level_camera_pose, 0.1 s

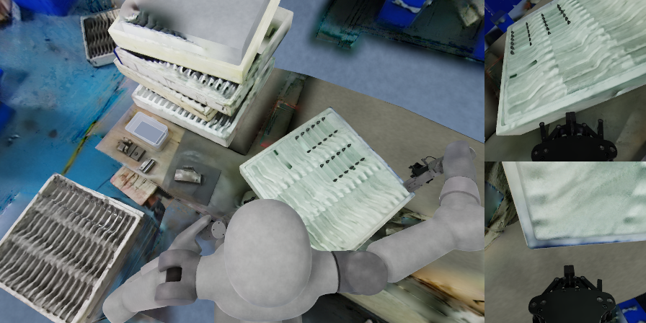R 705 1135 368, -2 100 9, -59 -9 80, 0. L 50 1123 238, 67 58 46, 35 30 -89, 0. Camera 1256, -2 93 36, 100 2 0
R676784342498600509441491580000 L513781309567558546535530411000

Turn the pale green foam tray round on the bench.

R676786342497600509441491580000 L512783310567558546535531411000
